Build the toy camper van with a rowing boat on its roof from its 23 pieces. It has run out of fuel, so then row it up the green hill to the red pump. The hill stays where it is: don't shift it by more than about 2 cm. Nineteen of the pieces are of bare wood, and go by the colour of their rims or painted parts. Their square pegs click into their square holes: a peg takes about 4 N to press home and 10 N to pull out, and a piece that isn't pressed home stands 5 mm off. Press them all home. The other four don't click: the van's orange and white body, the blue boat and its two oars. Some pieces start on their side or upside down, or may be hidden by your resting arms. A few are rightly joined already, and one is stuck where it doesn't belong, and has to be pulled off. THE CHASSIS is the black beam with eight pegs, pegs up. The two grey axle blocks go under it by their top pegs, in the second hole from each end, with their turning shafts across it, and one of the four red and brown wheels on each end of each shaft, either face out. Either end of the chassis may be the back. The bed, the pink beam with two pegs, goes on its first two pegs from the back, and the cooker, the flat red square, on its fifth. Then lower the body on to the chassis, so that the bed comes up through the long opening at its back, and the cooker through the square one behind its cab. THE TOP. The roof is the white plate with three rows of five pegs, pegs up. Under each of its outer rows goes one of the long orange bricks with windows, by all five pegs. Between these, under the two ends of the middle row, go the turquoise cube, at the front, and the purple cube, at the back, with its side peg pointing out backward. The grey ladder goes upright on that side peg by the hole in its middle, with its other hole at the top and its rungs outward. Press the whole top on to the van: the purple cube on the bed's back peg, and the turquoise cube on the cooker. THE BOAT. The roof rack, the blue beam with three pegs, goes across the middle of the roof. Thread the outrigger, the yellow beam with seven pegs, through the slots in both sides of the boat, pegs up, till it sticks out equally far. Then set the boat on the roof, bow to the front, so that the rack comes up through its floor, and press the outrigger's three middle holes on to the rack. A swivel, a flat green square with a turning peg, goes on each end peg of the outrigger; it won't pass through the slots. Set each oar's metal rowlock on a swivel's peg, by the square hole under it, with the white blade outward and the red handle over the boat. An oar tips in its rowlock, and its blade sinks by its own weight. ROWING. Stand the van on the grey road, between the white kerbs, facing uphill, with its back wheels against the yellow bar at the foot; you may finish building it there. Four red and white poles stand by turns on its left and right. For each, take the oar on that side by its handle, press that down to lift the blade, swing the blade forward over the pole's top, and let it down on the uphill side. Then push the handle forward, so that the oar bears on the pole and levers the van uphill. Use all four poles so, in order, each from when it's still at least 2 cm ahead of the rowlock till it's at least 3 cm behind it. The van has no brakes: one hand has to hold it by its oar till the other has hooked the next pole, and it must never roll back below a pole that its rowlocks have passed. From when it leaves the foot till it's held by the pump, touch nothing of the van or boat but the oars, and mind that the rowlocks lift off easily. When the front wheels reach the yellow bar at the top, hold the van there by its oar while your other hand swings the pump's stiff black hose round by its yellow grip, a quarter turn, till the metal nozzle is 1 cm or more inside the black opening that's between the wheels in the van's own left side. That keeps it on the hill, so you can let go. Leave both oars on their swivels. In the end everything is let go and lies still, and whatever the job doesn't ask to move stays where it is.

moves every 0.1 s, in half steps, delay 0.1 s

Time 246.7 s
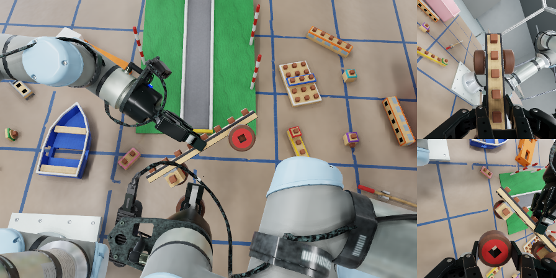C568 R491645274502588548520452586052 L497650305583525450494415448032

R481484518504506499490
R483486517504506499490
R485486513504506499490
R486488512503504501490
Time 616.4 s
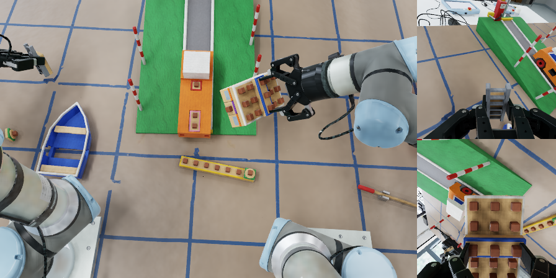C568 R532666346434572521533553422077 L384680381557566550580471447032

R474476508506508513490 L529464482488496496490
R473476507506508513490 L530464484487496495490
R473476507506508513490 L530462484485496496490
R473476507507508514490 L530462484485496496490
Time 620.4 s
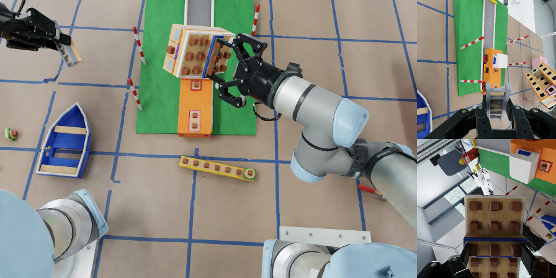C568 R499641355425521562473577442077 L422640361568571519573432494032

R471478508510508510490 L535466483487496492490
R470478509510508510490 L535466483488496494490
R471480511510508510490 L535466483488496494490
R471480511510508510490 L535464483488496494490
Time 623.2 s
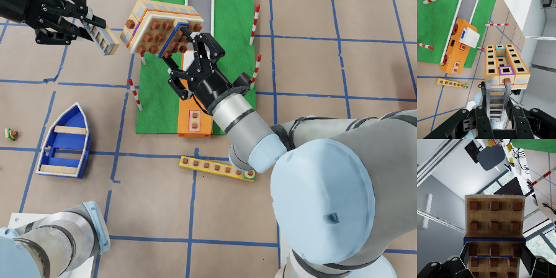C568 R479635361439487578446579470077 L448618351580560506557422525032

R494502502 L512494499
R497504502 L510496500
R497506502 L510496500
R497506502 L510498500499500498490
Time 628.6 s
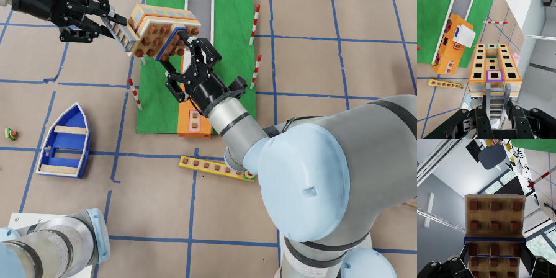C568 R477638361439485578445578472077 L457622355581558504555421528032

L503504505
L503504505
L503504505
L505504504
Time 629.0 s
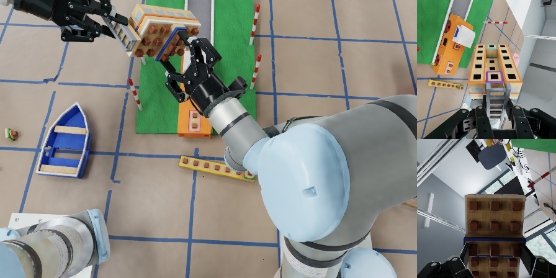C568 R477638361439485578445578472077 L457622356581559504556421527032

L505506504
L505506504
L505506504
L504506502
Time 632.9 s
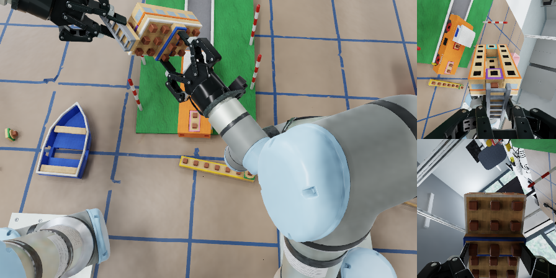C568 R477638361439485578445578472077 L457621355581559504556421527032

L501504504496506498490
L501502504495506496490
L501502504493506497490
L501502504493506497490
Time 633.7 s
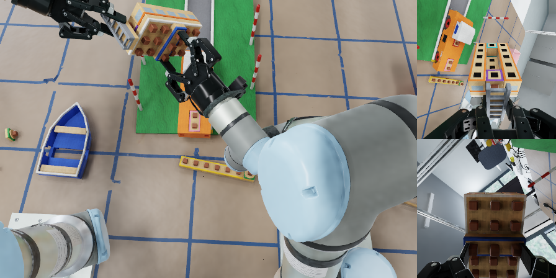C568 R477638361439485578445578472077 L456622357582557499555422528032

L505506504
L505506504
L505506504
L505506504
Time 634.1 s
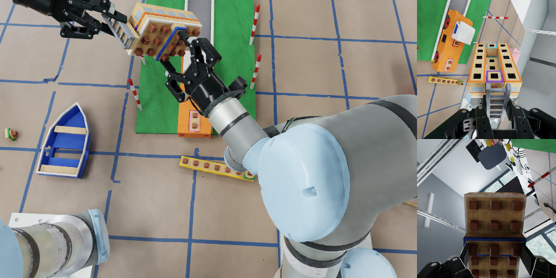C568 R477638361439485578445578472077 L457622357582557498555421528032

L505506504
L507506503
L508508504
L507506503
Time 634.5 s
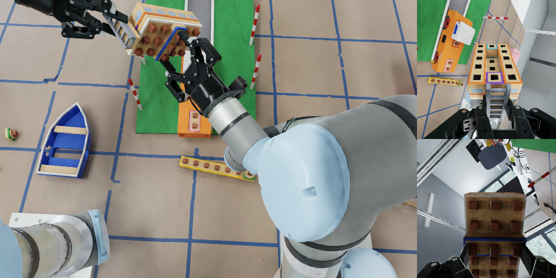C568 R477638361439485578445578472077 L457622357582557498555421528032

L504506502
L504504502
L503504501
hold
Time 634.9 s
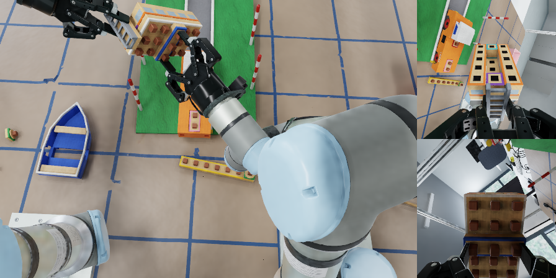C568 R477638361439485578445578472077 L458623358582557498555421528032

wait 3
L503504501
L504504502
L505504504
L505504504
L505504504
L505506504
L505506504
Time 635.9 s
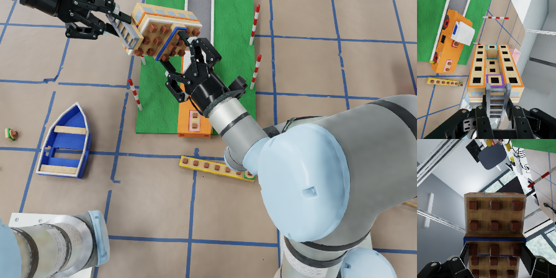C568 R477638361439485578445578472077 L458624358582557498555421528032

L505506504
L505506504
L505506504
L505504504
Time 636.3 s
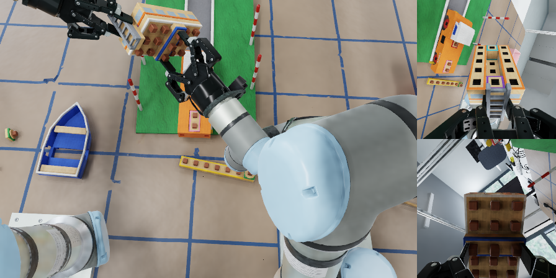C568 R477638361439485578445578472077 L459624359582557498555421528032

L504504502
L503502501
hold
hold
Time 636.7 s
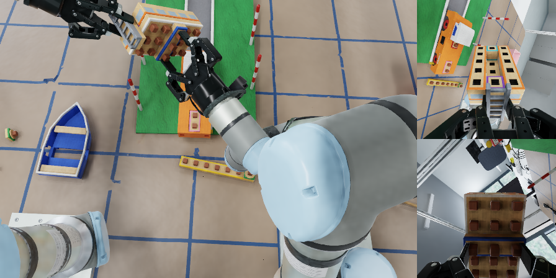C568 R477639362439485578445578472077 L459624359582557498555421528032

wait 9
L502502499500502500528
L502502499500502500528
L502502499500502500528
R498498497 L502502499500502500528
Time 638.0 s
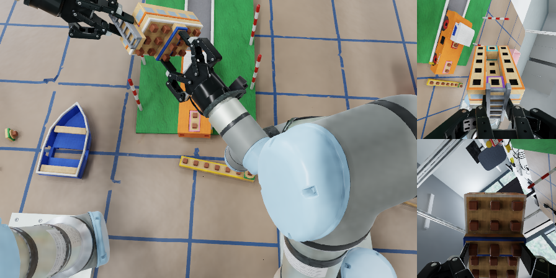C568 R477639362439485578445578472077 L459625359582557498555421528032

R498498497 L502502499498502501527
L500500500500500500512
hold
hold
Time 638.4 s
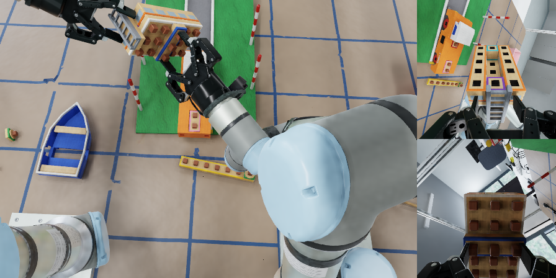C568 R477638361439485578445578472077 L460625359582557497555421528059

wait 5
L488492501
L478486500
L478486500
L471480501
L470478502
L465476502
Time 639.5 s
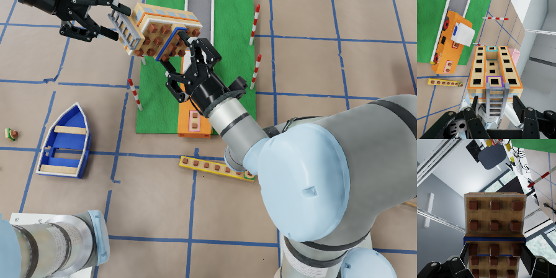C568 R477638361439485578445578472077 L457623359582557498555421528059

L467478501
L465478502
L465478502
L472484502
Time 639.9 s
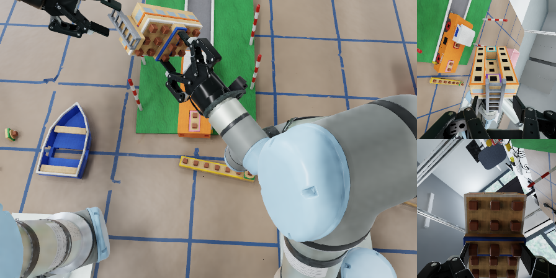C568 R477638361439485578445578472077 L453620359582557498555421528059

L481488501
L488494501
L496498501
hold
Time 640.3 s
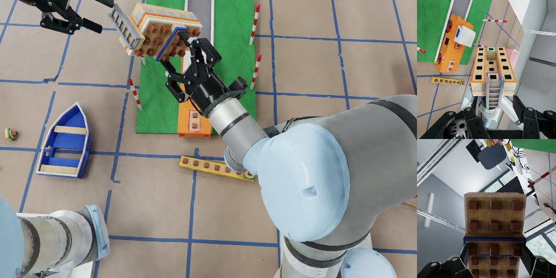C568 R477638361439485578445578472077 L451618359582557498555421528059

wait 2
R502494499 L487500499499502503500
R503490498496498498490 L474498498
R505486497495496496490 L463498496499502506500
R508486494494494495490 L459504494498504508500
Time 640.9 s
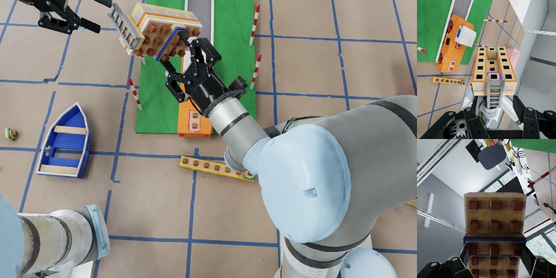C568 R477638361439486578445578471077 L449618359582557497556422527059

R508490494493492493490 L457512491500504510500
R510494493493490493490 L457520491501506512500
R510496493492490491490 L459524490501506512500
R510498493492490491490 L459526490501506512500
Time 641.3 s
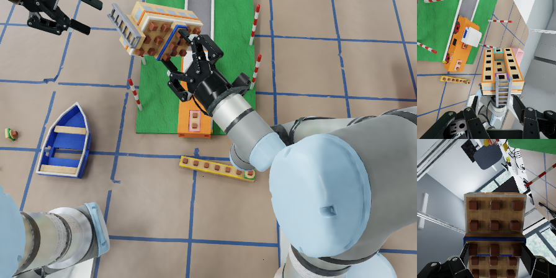C568 R478637361436489576448579467077 L444619358580560496559424527059

R510498493492490491490 L459528490501506512500
R508498494493490493490 L463526489501504512500
R508500494493490493490 L464528491501504512473
R510502493493490493490 L466530490501504512473
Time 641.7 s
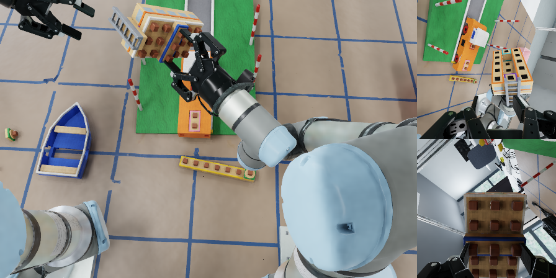C568 R479637360432494573452579462077 L440622357576564494563427525059

R510502493492490491490 L466532490501504512473
R510504493492490491490 L465534488502506513490
R510504493492490491490 L465534488502506513482
R510504493492490491490 L465536488502506513500
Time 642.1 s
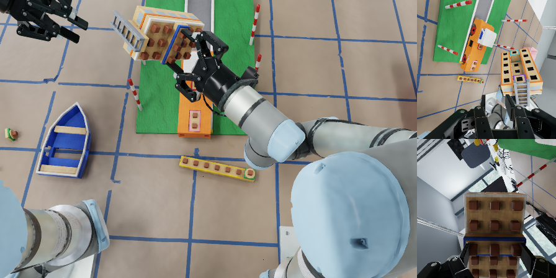C568 R480637359429499571457580458077 L435626356573568493567430523034

R511504492492490491490 L465536488502506513500
R511504492490488490490 L465536488502506513500
R510502493493492493490 L472528491501504509500
R508504494494492492490 L473528492501504509500
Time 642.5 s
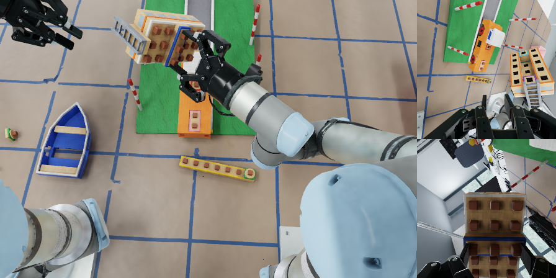C568 R481637358426504567462579453077 L431630355569572492572434521033

R508504494494492492490 L474528491501504509500
R508506494493490490490 L472532491501504512500
R510506493493490490490 L470534489502506513500
R510506493493488490490 L468536488502506513500
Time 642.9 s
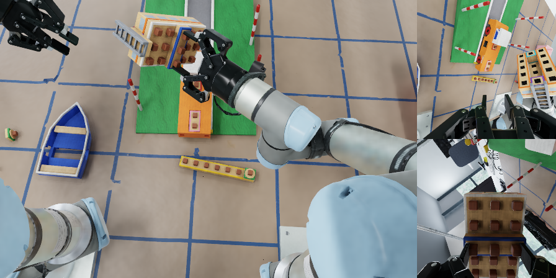C568 R482638358424509565466579449077 L428634354566575491575436520033

R510506490493488490490 L468538488502506513500
R510506490493488490490 L468538488502506513500
R510506490493488490490 L468538488502506513500
R508504494494492492490 L474530491502504510500
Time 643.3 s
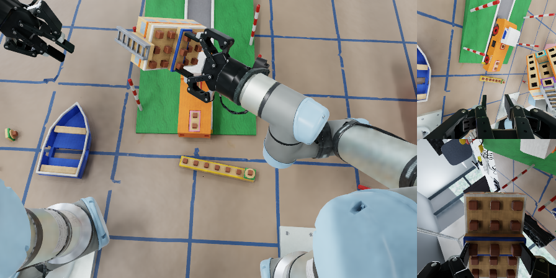C568 R483639357422514560472579446077 L424638352562578490578440518033

R508504494494492492490 L474530491502504510500
R508506494494492492490 L474530491502504510500
R508506494493490490490 L473534489504506512500
R510506493493490490490 L470536489502506513500
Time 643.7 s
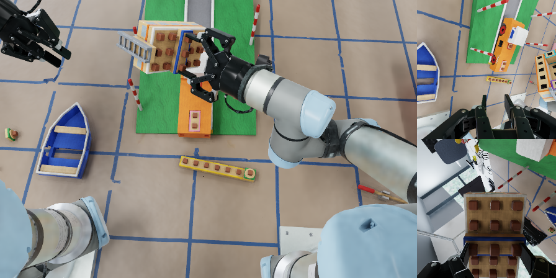C568 R484639356420518557477579443077 L421642351558581490581444516033

R510506493493490490490 L470538489502506513500
R510506493493490490490 L468538488502506513500
R510506493493490490490 L468540488502506513500
R510506493493488490490 L468540488505506514500
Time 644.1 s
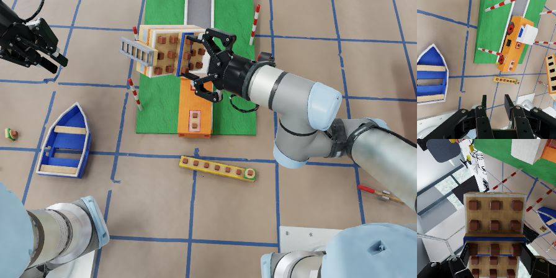C568 R485640355418523553483578439077 L417646350553584489585448513033

R507504495496490491490 L476530490502504510500
R507504495496490491490 L477530492502504510500
R507502495496492491490 L477532492502504510500
R508504494496490491490 L474534491504506512500
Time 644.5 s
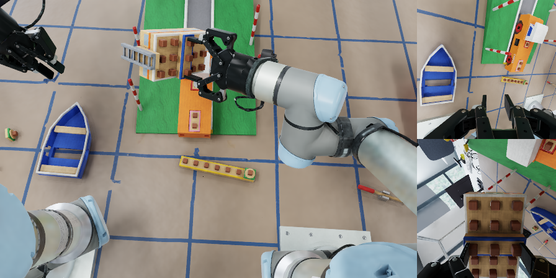C568 R486641355417528549489577437077 L414651349549587489587452511033

R508504494496490491490 L472538491504506512500
R510504493495490489490 L470538489504506512500
R510504493495490489490 L470540489505506514500
R510504493495490489490 L470540489505506514500
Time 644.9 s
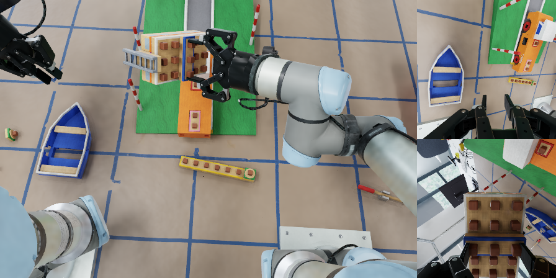C568 R487642354417533545495576435077 L411655348544589489590457508033

R508504494495488489490 L470540489505506514500
R508504497496490491490 L477532492502504510500
R508504497496490491490 L477532492502504510500
R508504497496490491490 L477532492502504510500
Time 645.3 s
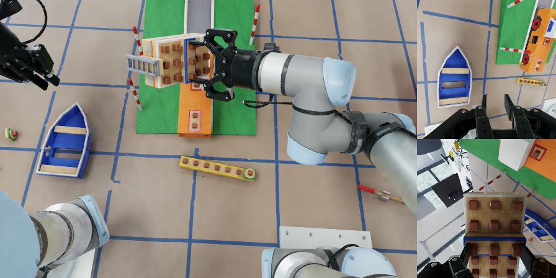C568 R488643353416537540501574433077 L407659347539592490592461505033

R508504494498490490490 L474536491504506512500
R508504494498490490490 L473538489504506512500
R508504494498490490490 L470540489504506512500
R508504494496490488490 L470540489504506512500
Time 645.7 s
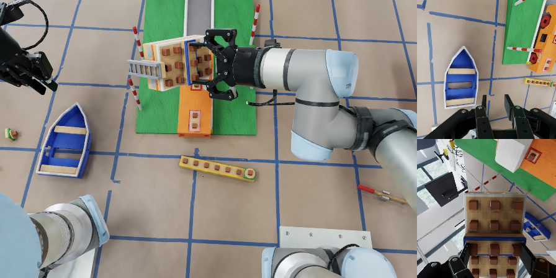C568 R488644352416542536507573432077 L405663346534593490594466503033

R509504496496490488490 L470540489504506512500
R511506495496490488490 L470540489505506514500
R509504496496492491490 L477532492504504509500
R509504496496492491490 L477532492504504509500
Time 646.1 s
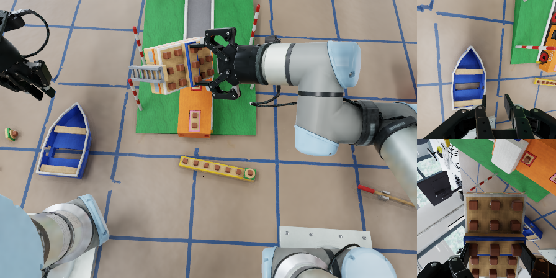C568 R489645352417546532513571431077 L401668345529595491596470500033

R508504497496490491490 L478534493504504509500
R509504496498490490490 L477536492504506512500
R508504494498490490490 L474540491504506512500
R508504494499490488490 L473540489504506512500
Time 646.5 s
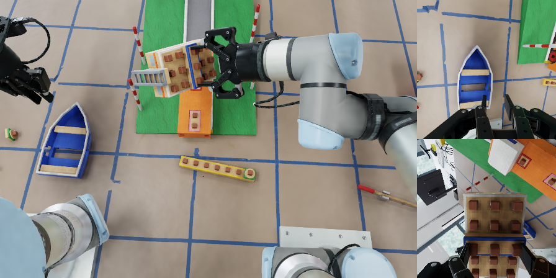C568 R490645351418550528519569430077 L398672344525596492597474498033

R508506494499490488490 L473542489504506512500
R509506496496488488490 L473542489504506512500
R508506494496488488490 L473542489505506511500
R507504495498490490490 L480532492504504509500
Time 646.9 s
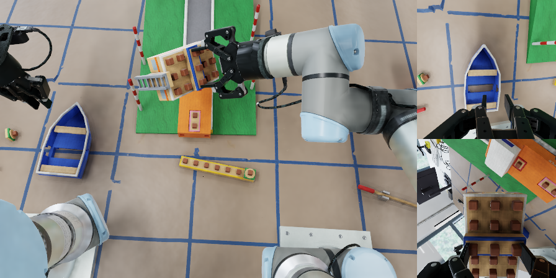C568 R491646351419554524525568431077 L395677343520598492598479495033

R507504495498490490490 L480532492504504509500
R507504495498492490490 L480534492504504509500
R507506495498490490490 L477536492504504509500
R508506494499490488490 L477540492505504511500
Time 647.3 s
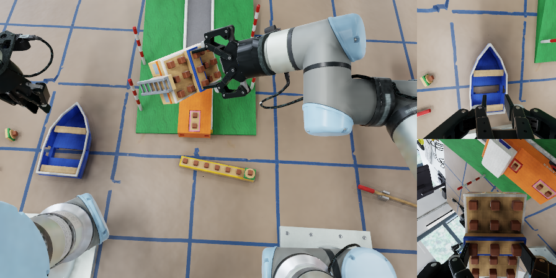C568 R492647350421558520531566431077 L393681342516598494598483493033

R508506494499490488490 L474542491505504511500
R508508494499488488490 L474542491505506511500
R508508494498488487490 L474542491505506511500
R508508494498488487490 L474542491505506511500
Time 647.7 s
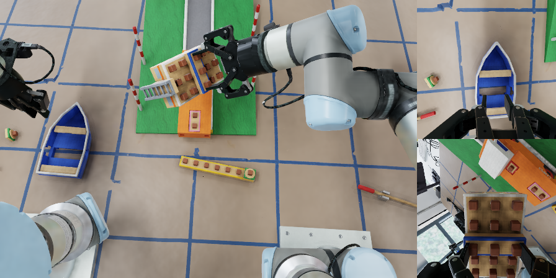C568 R493648349423562516537564432077 L390686341512599496599488491033

R507506495498492490490 L480534492504504509500
R508506497498490490490 L483534493503504508500
R508508497499490488490 L483536493503504508500
R509508496498488487490 L483538493504504509500
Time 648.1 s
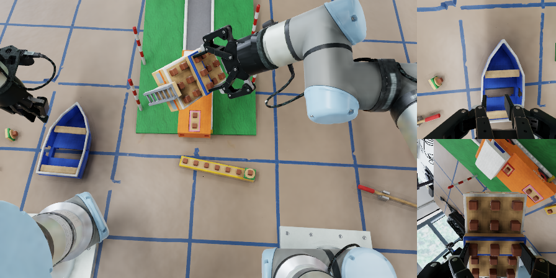C568 R494649348426566512543561433077 L387691340508600497599492489033

R510510493499486484490 L480542492504504509500
R510510493499486484490 L480544492504504509500
R511510492499486484490 L480546492504504509500
R508508494499488488490 L484536494503504508500
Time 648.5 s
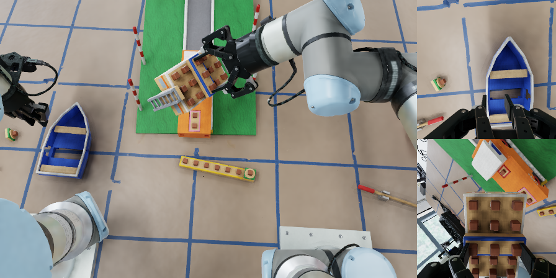C568 R495650348429570508550558435077 L385695339504600499599496487033

R513512494499484481490 L487538495502504506500
R516516491500478476490 L487538495
R518518490501476473490 L489540495
R522524487500470466490 L492532496
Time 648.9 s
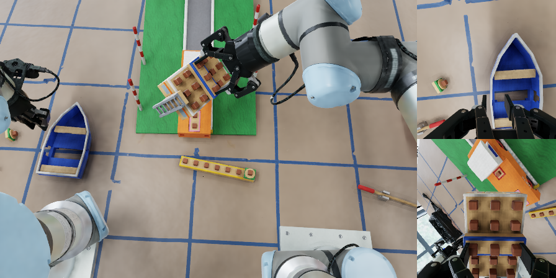C568 R497651347434575503558553439077 L383700339501600500599499486033

R527528483503466462490 L495522496
R522522487502472467490 L498512497
R525526487505468465490 L499506498
R527526486505466462490
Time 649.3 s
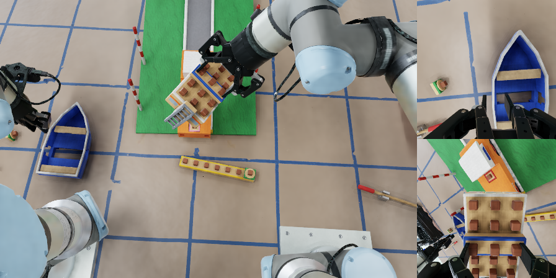C568 R499654345446584496573544447077 L382703338501600500599499485033

R522522490506472469490
R524526488508470465490
R524528488509468464490
R520524491508472470490
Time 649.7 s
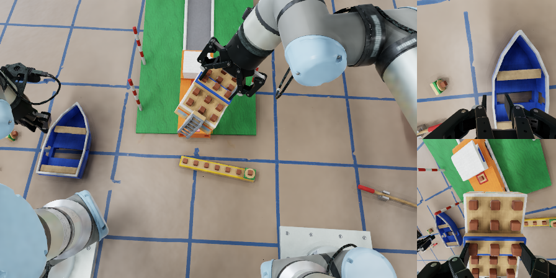C568 R502657344459591493584534458077 L382703338501600500599499485033

R520526491511472470490
R520524491511472470490
R520526491511472470490
R515520494508478477490
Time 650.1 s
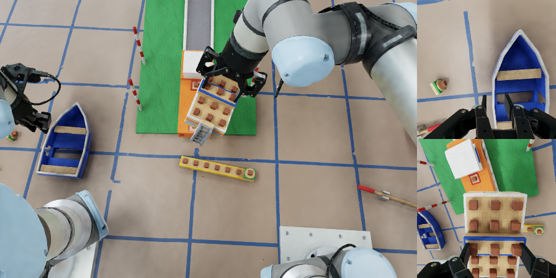C568 R505661342472596492592524470077 L382703338501600500599499485033

R515520494510480479490
R514518495511482480490
R515520497511482480490
R514522495509482482490
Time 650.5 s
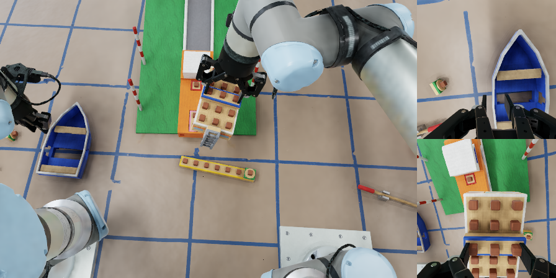C568 R507663341482598494596516479077 L382703338501600500599499485033

R514520495509484484490
R511520495509484484490
R509518496508486487490
R508518497508488487490
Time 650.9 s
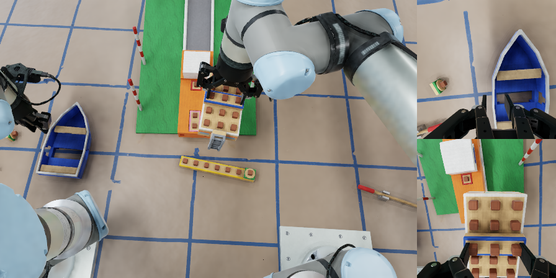C568 R508665341489599497599510487077 L382703338501600500599499485033

R508516497506488488490
R508514497505490489490
R506514498506490491490
R506512498504492492490
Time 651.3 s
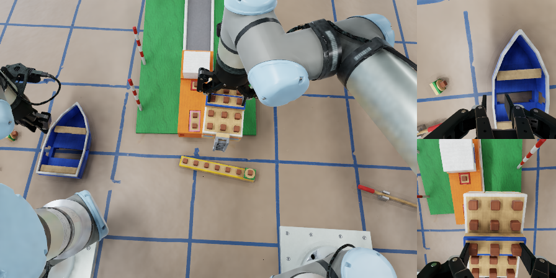C568 R509667341494600500600506492077 L382703338501600500599499485033

R504512499503494493490
R504512499504496495490
R503512498
R502512499502496496490
